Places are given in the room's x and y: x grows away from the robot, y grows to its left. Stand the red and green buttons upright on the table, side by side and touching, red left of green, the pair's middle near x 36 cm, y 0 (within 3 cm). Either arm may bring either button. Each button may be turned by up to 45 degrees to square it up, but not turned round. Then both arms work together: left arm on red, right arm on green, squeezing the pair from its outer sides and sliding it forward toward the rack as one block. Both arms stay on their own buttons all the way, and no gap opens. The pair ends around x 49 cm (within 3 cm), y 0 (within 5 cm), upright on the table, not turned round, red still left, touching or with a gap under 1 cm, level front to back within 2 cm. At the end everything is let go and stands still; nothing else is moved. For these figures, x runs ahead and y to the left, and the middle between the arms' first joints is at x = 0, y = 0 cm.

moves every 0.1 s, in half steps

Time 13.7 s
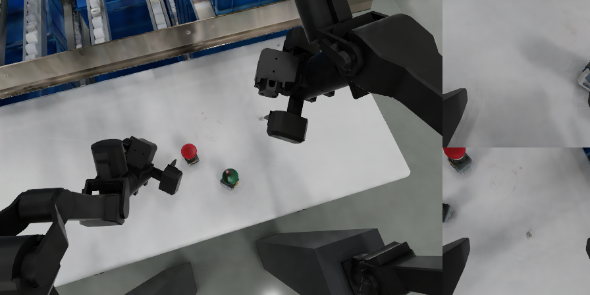C572 R525624314466592519516486598086 L462677303530572562590500457087

R475578467486440486500
R476574464488442490500
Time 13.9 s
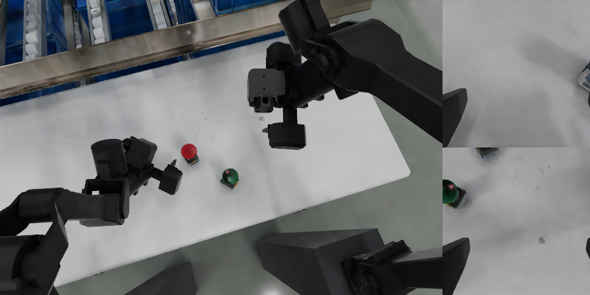C572 R524630312467594510501489599086 L462677303530572562590500457087

R481570460487444494500
R483564461489446498500
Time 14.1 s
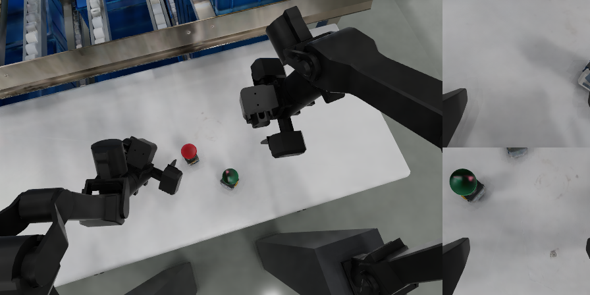C572 R521639307468595497476495597086 L462677303530572562590500457087

R486558463489450500500
R488552462489452500500
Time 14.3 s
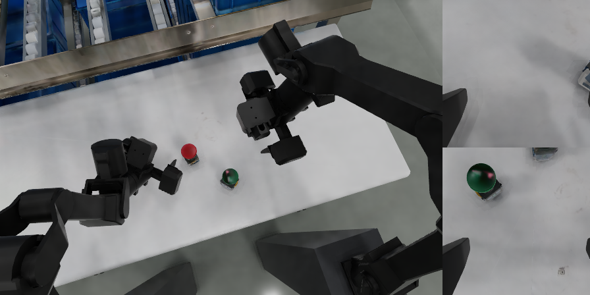C572 R520645303469594488460499592086 L462677303530572562590500457087

R490548463488458502500
R492540467490464502500
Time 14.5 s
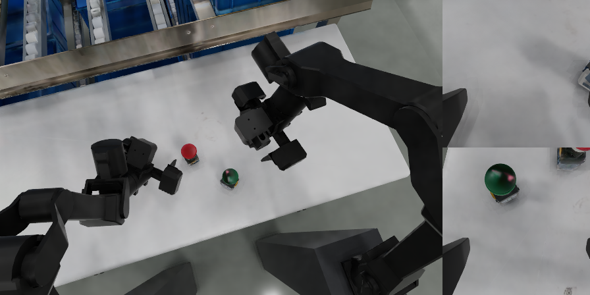C572 R519649299470593479448502585086 L462677303530572562590500457087

R494532472493470503500
R498526477493476503500
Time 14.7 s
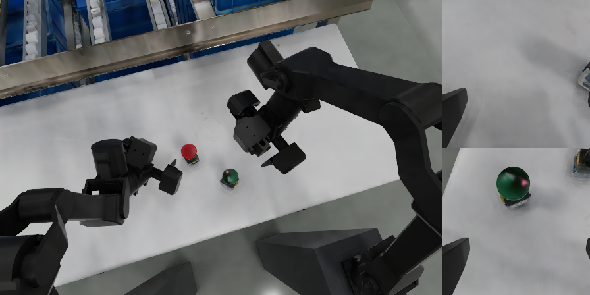C572 R519652297472592474440504580086 L462677303530572562590500457087

R496518484495482504500
R499510492499490503500
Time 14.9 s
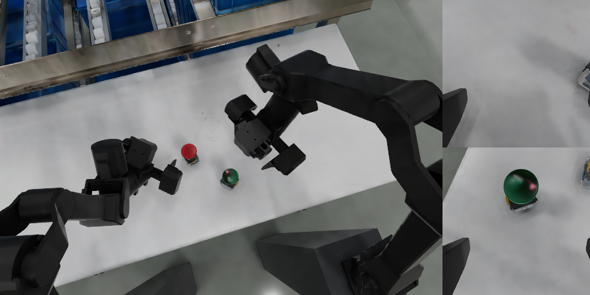C572 R519654296472592471435504576086 L462677303530572562590500457087

R499504496
hold
